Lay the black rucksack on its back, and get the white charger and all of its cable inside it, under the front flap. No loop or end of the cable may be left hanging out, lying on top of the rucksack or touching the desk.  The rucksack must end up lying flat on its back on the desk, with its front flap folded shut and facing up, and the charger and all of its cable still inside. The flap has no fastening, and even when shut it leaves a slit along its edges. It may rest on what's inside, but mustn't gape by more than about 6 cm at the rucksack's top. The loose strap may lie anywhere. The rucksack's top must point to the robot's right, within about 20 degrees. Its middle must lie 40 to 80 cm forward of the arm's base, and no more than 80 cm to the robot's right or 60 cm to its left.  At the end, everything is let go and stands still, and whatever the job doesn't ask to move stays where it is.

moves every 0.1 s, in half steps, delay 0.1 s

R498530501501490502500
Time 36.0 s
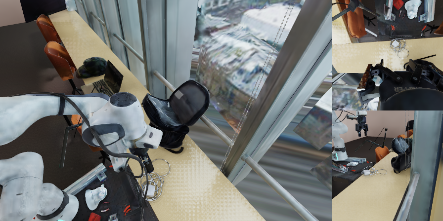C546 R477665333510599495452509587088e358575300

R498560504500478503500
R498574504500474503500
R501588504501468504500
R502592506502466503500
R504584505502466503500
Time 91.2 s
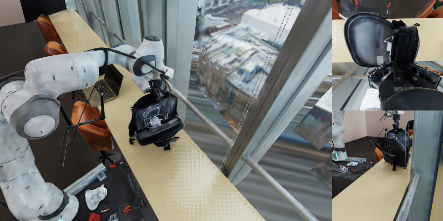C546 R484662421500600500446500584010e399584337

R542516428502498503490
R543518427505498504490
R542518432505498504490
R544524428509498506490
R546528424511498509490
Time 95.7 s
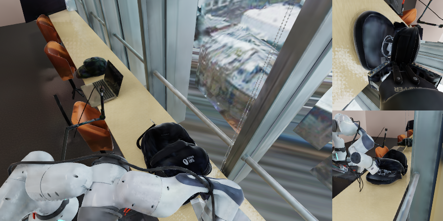C546 R532720343460550577466414539010e450639300

R500556503506494495490
R498554504505494496490
R497552507503494498490
R497552507
R497552507
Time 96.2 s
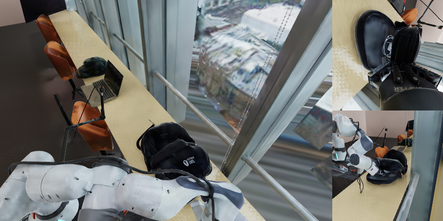C546 R532721343461549578464414536010e450641299

R496552505
R495552506
R492546506
R490538503
R487528502498496504490
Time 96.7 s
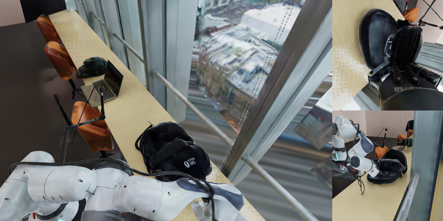C546 R533724344461548579462414534010e451645299

R486520501496496505490
R483516500496496505490
R483514500496496505490
R483514500496496505490
R483514500496496505490
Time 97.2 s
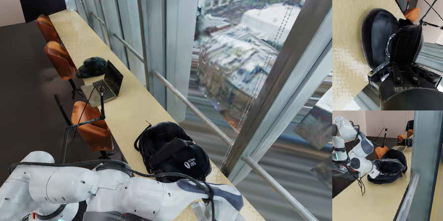C546 R534726344461548579462414534010e451647299

R482514499496496505520
R482512499496496505520
R482512499496496505520
R484510499495498506511
R486504498495498506500
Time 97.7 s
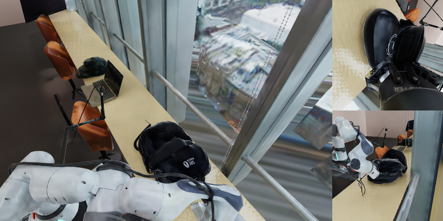C546 R533727344461548579462414533029e451648299

R487500499495498506500
R490498500495498506500
R490496500496500505500
R493496500
R494494499
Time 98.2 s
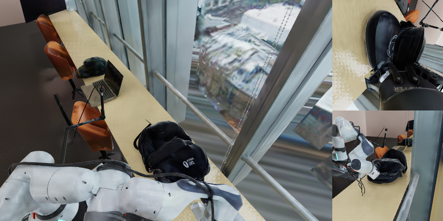C546 R532728344459548578462414534030e451648299

R496494501
R496494501
R503500493499500496500
R507508485501500492500
R512512476504500485500
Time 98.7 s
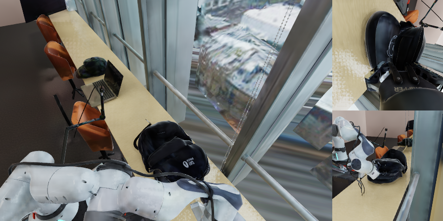C546 R532728344459549577463414535030e451648299

R519516469505500479500
R532504455506502474500
R541490443505504469500
R544466438497504475500
R543444439489506481500
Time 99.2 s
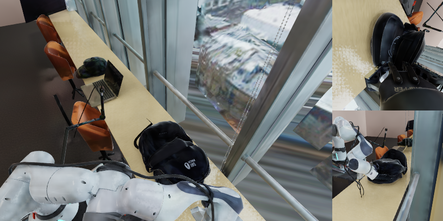C546 R534729339462551577455417534030e451647298

R538418447473508490500
R535402457462510498500
R526388471454510504509
R517380485450510506509
R505378494451506501518
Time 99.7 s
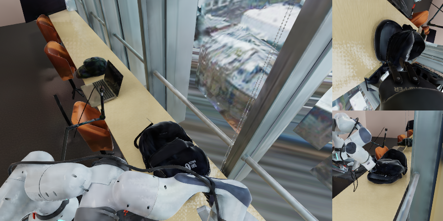C546 R540713330466566567455426550036e449636299

R500378497454506494510
R496378495455504486518
R495378494456504477510
R497418492469504481509
R495456494483504487500
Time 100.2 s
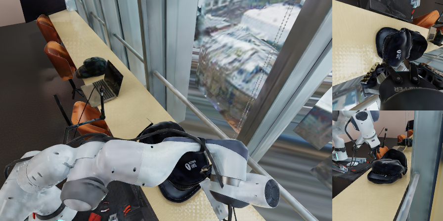C546 R541689331471585544452447570060e444619308

R497494492495504494500
R505518489499504496500
R509522489502504496500
R511516495501504494500
R510506497
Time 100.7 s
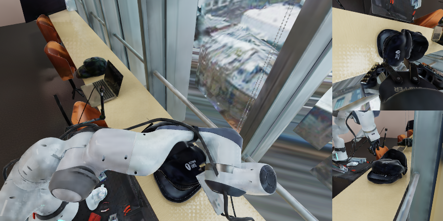C546 R539686330473588539452452574060e439611310

R507498500
R504492502
R501492502
R500494503
hold
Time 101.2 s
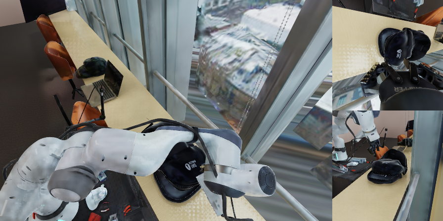C546 R540686330475589539452454575060e439611310

hold
hold
hold
hold
hold
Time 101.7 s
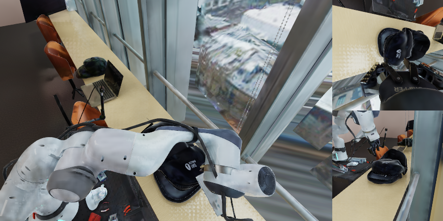C546 R540686330475588540452453574060e439610310

hold
hold
hold
hold
hold
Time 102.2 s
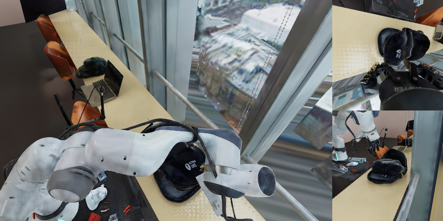C546 R540686330475588540452453574060e439610310

hold
hold
hold
hold
hold
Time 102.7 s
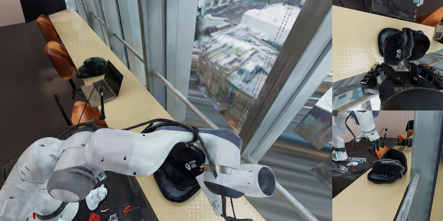C546 R540686330475588540452453574060e439610310

done
